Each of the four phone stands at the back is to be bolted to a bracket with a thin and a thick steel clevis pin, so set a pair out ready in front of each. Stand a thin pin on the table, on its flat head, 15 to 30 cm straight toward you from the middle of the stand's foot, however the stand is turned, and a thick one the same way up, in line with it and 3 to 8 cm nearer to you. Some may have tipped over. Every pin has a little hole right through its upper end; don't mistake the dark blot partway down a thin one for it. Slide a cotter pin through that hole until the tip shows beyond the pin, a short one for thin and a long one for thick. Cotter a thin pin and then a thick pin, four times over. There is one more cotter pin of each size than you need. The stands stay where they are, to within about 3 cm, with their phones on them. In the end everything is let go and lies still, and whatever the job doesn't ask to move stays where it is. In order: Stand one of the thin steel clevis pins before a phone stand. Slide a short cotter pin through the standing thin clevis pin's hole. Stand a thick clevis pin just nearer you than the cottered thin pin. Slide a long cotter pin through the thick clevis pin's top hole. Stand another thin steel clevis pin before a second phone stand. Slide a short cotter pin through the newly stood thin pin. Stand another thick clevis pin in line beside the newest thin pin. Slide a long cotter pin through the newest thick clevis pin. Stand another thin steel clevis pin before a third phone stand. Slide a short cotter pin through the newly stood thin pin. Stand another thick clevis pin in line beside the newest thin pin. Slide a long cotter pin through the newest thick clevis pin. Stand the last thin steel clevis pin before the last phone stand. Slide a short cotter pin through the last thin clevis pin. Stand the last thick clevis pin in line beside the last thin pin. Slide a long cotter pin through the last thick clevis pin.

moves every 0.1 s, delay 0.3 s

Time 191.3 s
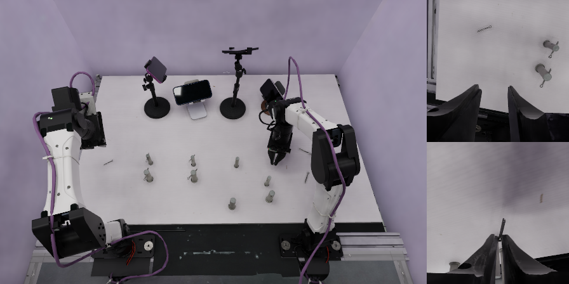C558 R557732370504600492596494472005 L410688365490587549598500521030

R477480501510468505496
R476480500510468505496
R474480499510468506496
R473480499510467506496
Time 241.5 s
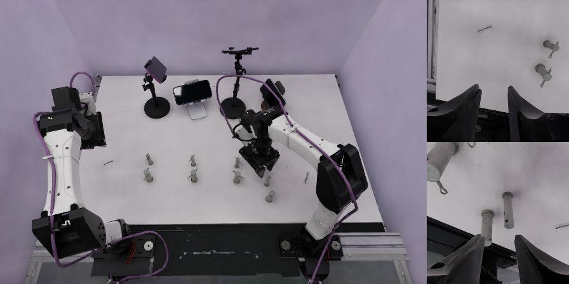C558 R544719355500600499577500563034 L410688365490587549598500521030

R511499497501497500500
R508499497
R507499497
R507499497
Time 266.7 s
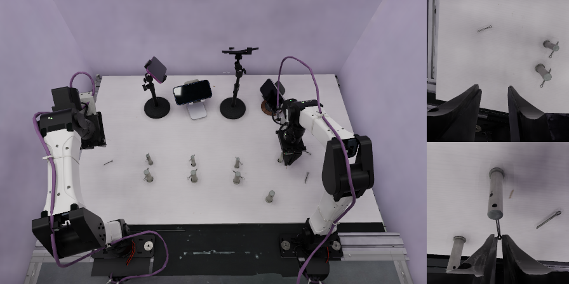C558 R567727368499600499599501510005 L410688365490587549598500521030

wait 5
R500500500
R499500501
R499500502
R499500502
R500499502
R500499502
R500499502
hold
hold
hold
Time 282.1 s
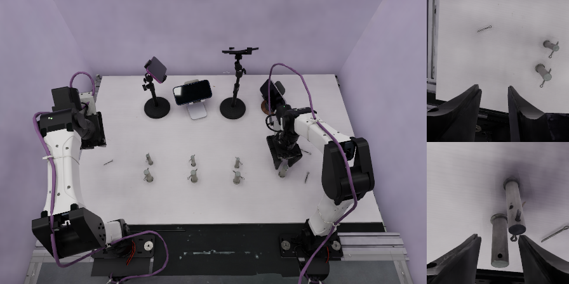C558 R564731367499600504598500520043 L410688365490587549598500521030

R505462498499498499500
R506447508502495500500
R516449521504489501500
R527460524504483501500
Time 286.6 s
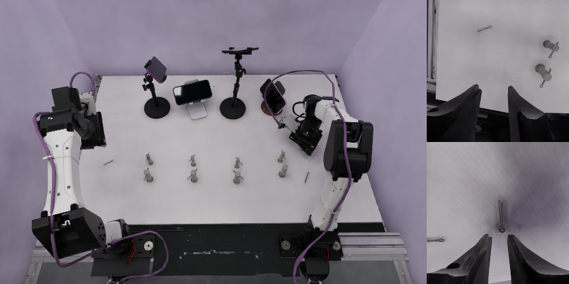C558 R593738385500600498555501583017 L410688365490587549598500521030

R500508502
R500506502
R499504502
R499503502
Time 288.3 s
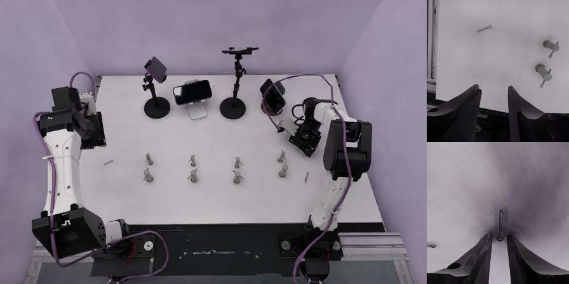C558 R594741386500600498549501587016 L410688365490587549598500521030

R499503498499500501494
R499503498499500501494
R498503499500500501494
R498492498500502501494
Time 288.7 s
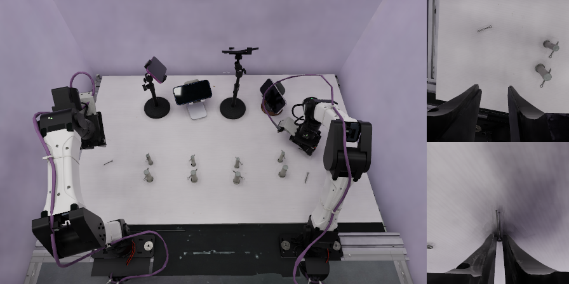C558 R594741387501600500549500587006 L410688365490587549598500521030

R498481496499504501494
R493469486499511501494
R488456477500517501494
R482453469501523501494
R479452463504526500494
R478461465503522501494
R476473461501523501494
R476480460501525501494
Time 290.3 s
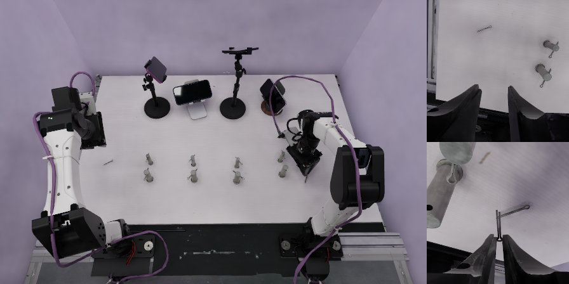C558 R582730359501600496585502553006 L410688365490587549598500521030

R481488479504518501494
R483489482504516501494
R485489485503514501494
R487490487503511501494
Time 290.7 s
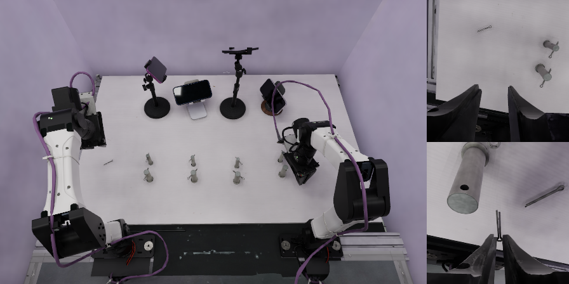C558 R577729350501600496592501540006 L410688365490587549598500521030

R489490495503509501494
R490490500502507500494
R491490505502506500494
R490490507502505500494
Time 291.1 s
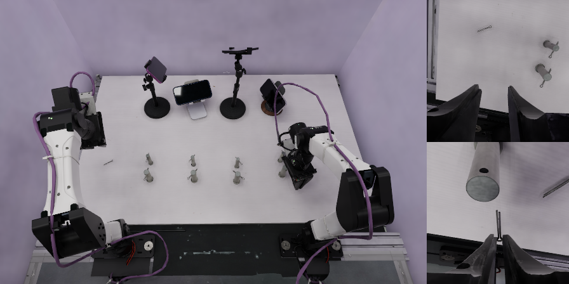C558 R574729346501600497595500530006 L410688365490587549598500521030

R491490510502505500494
R492488511503504501494
R493486512504503501494
R494486510505503501494
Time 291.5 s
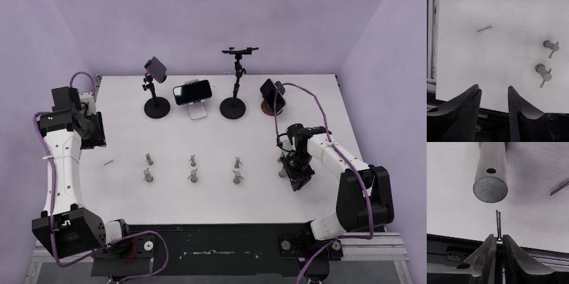C558 R572730345501600496596500527006 L410688365490587549598500521030

R494486509505502501494
R494487509504502501494
R494487509504502501494
R495488507504502501494
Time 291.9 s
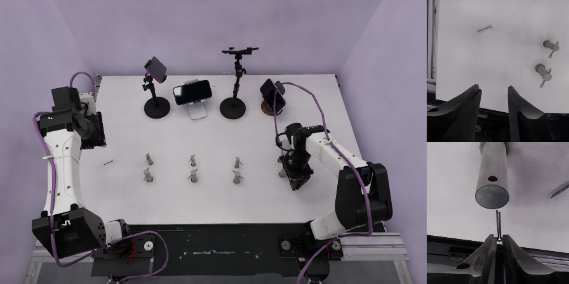C558 R571730346501600496597500526006 L410688365490587549598500521030

R497492503
R499495498
R500496498
R500497500
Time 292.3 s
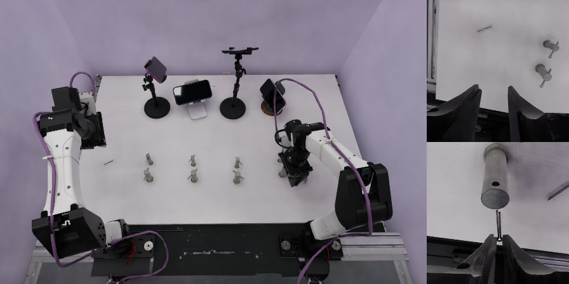C558 R570728348501600499597500525006 L410688365490587549598500521030

R500498501
hold
hold
hold
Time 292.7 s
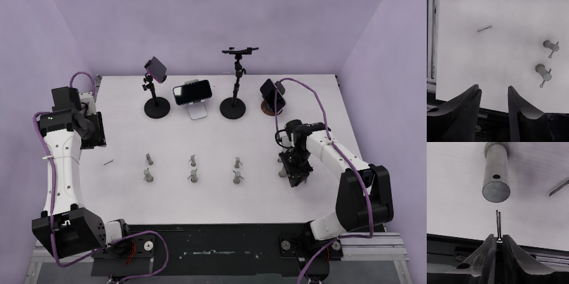C558 R570727347500600499597500524006 L410688365490587549598500521030

R498500502500503500494
R495500502500507500494
R495500503500507500494
R496502503499505500494
R498503502499503500494
R499503502
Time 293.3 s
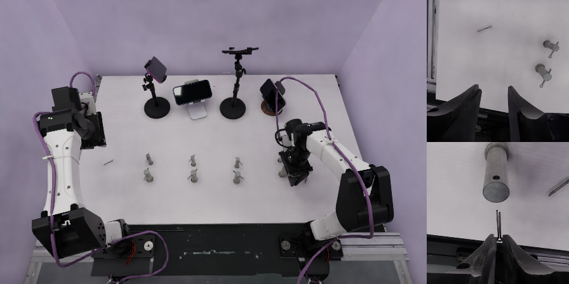C558 R569726348500600500598500521006 L410688365490587549598500521030

R499504501
R499504502
R500504501
R500505501
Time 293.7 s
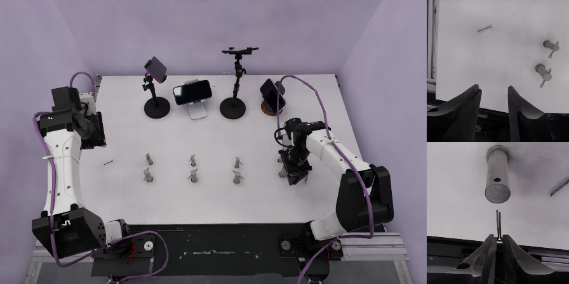C558 R569726349500600501598500518006 L410688365490587549598500521030

R500505500
R500505500
R500505500
R500503500
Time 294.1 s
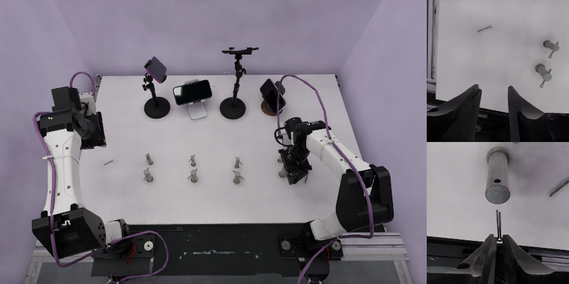C558 R569725349500600502598500518006 L410688365490587549598500521030

hold
hold
hold
R500500502
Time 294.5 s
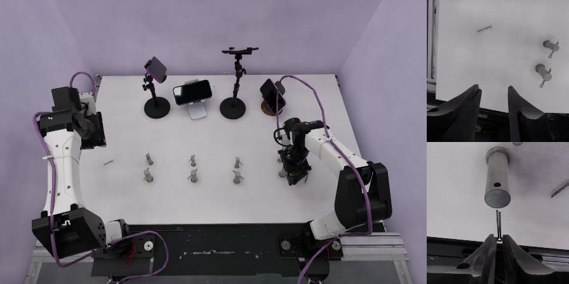C558 R569726349500600499598500518006 L410688365490587549598500521030

R500500502
R499500503
R499500504
R499500504
R499500504
R499500504
R499499504
R499499504
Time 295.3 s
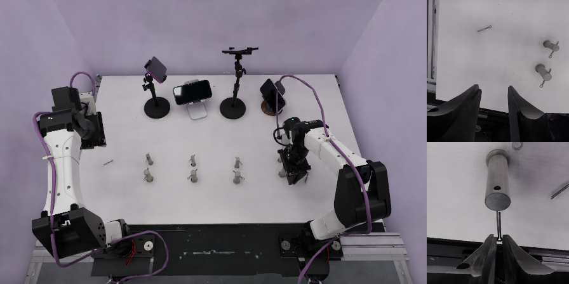C558 R568727350500600499598500518006 L410688365490587549598500521030

R499499504
R499500503
R499500503
R499500503
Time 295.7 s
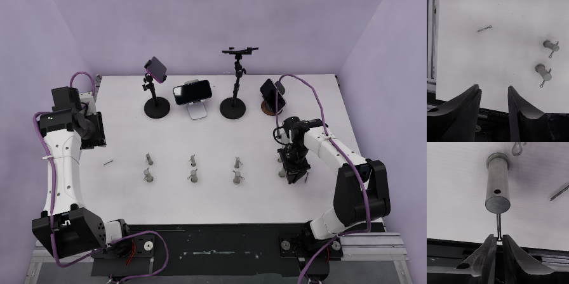C558 R568727350500600499598500518006 L410688365490587549598500521030

R499499503
R500499503
R500499502
hold
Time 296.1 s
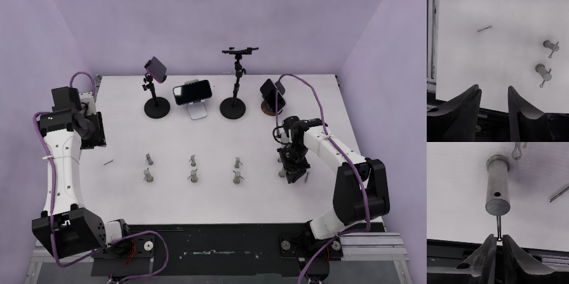C558 R568727351500600499598500518006 L410688365490587549598500521030

hold
R500500503
R499500503
R499500504
R499500504
R499500505
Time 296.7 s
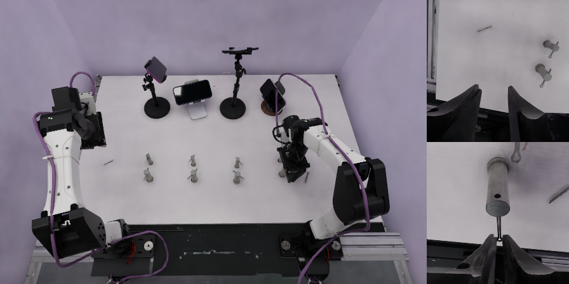C558 R568727352500600499598500517006 L410688365490587549598500521030

R499500505
R499500503
hold
hold
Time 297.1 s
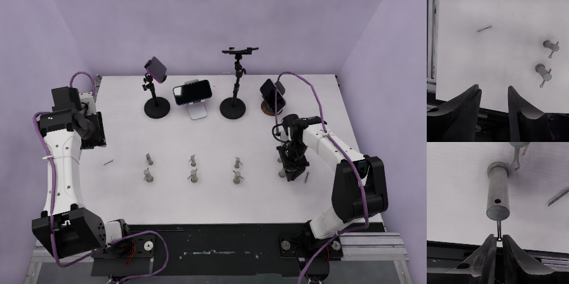C558 R568727353500600499598500517006 L410688365490587549598500521030

hold
R500500502
R499500503
R499500505
R499500505
R499500505
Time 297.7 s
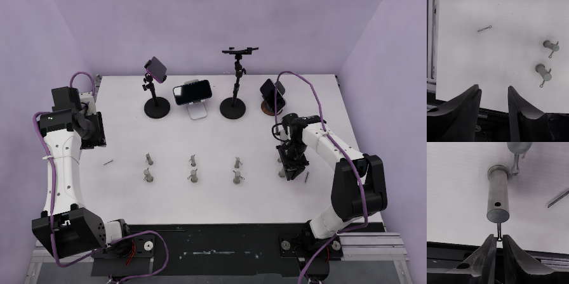C558 R568727354500600499598500517006 L410688365490587549598500521030

R499500505
R499500504
R499500504
R499500504
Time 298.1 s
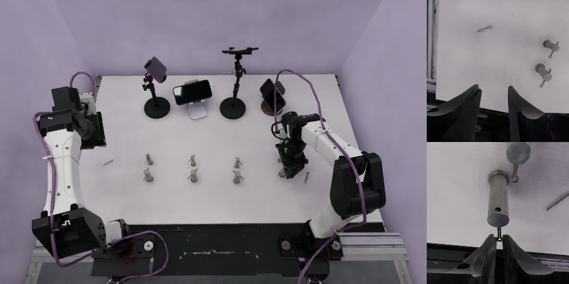C558 R567727355500600500598500517006 L410688365490587549598500521030

R499500505
R499500505
R499500504
R499500502
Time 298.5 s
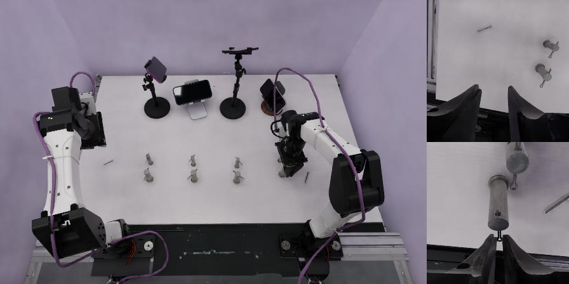C558 R567727357500600500598500517006 L410688365490587549598500521030

hold
hold
hold
R500500499499500499524
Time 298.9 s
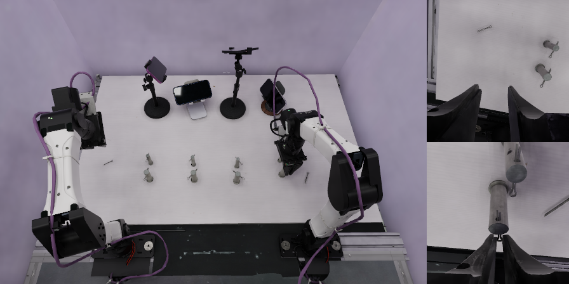C558 R567727358500600500598500517006 L410688365490587549598500521030

R500500499500500499524
R500500499499500499521
hold
hold
hold
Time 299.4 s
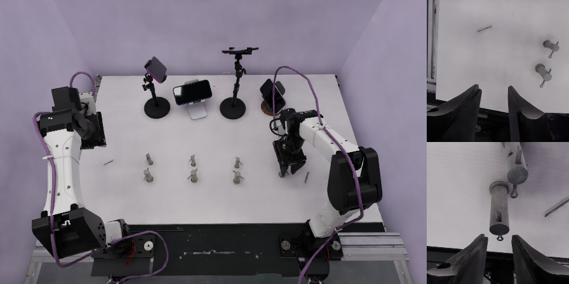C558 R566727359500600500598500518028 L410688365490587549598500521030

hold
R501489498501501500500
R501478499502502501500
R502463500506504502500
R503451500509507502500
R507439498514510503500
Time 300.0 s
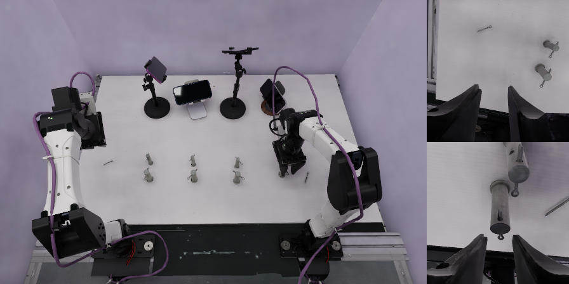C558 R566726358500600499599500517029 L410688365490587549598500521030

R510433498516512503500
R518433497517514502500
R524436498517515501500
R537448501517516499500
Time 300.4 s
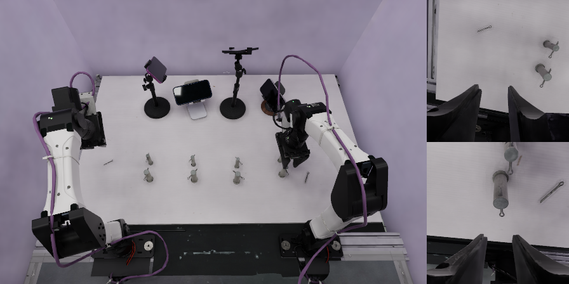C558 R566713360498600509599501513029 L410688365490587549598500521030

R548457504518516498500
R553474506516514496500
R550485508515510495500
R542492510513505495500
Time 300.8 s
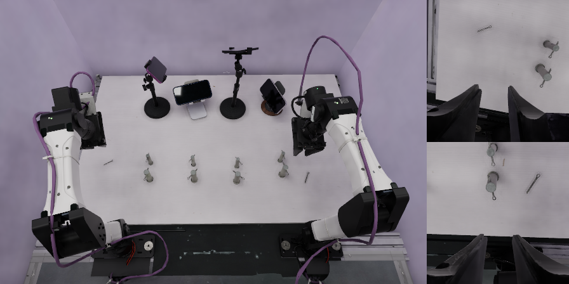C558 R572694361497596527600503498029 L410688365490587549598500521030

R532496512512502495500
R526500511510500495500
R521502509508499496500
R519501509508499496500
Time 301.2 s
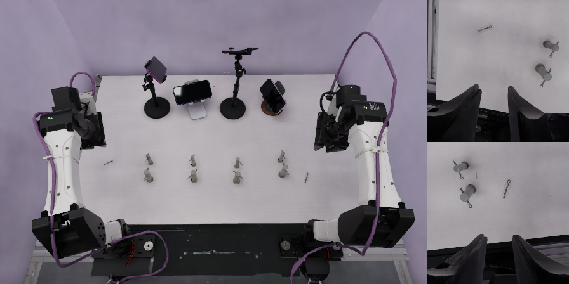C558 R586688362504592538598503482029 L410688365490587549598500521030

R517500508507499497500
R515500507507499497500
R513500507507498497500
R513501507507498497500
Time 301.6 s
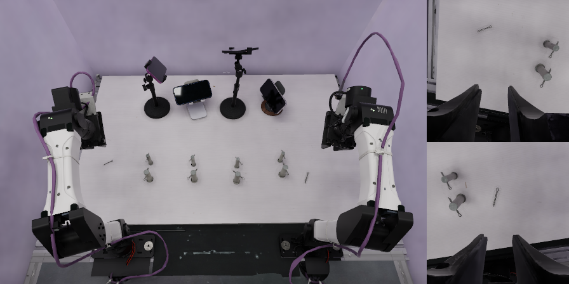C558 R592688364508591541598501480029 L410688365490587549598500521030

R513501507506498498500
R511500506506498498500
R508500505505498498500
R505501505505498498500
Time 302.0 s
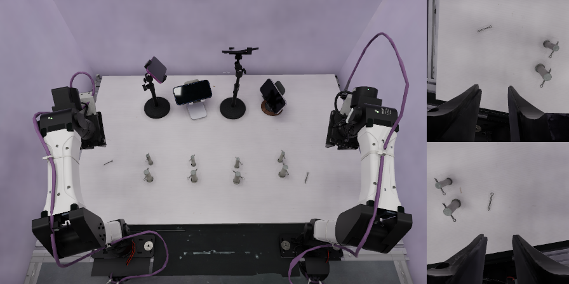C558 R595688364509590544598500479029 L410688365490587549598500521030

R503501505505497498500
R503501505504497498500
R503501504504497498500
R503500503504498498500
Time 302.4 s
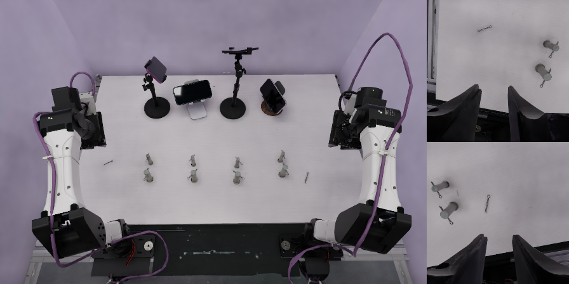C558 R597688365510589544597501477029 L410688365490587549598500521030

R502499503503499499500
R501499502
R501499502
hold
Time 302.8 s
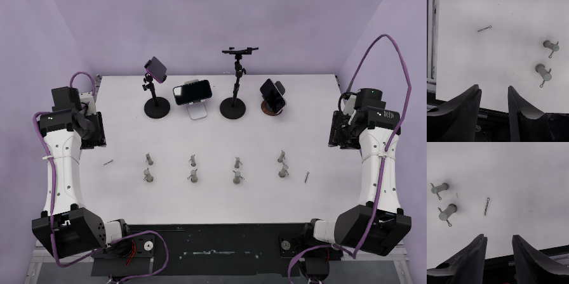C558 R597689365510588547598500480029 L410688365490587549598500521030

hold
hold
hold
hold
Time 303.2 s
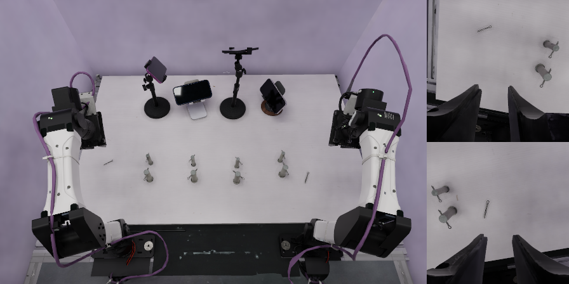C558 R598688366510587549598500480029 L410688365490587549598500521030

hold
hold
hold
hold
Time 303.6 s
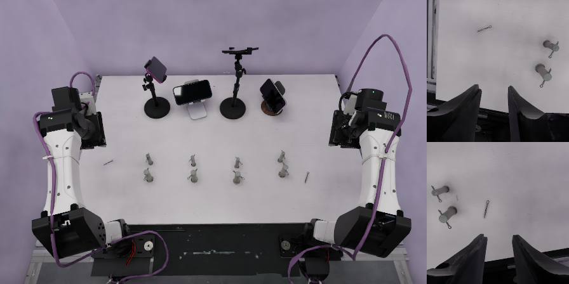C558 R598688366510587549598500480029 L410688365490587549598500521030

hold
hold
hold
hold
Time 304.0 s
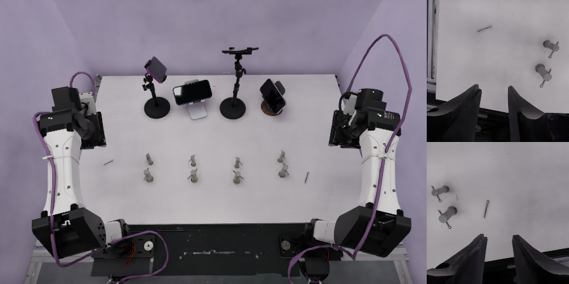C558 R598688366510587548598500480029 L410688365490587549598500521030

done
